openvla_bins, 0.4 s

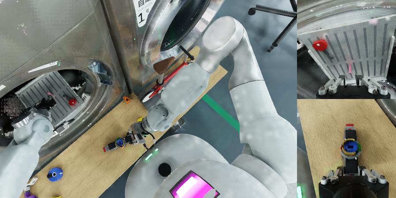R -101 208 900, -46 45 77, -39 -88 28, 36. L -453 -6 780, -37 -35 86, -85 49 -16, 25. Camera 1180, 0 -31 -95

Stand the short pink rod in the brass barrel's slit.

128 128 128 128 128 128 51 119 119 144 129 128 130 45
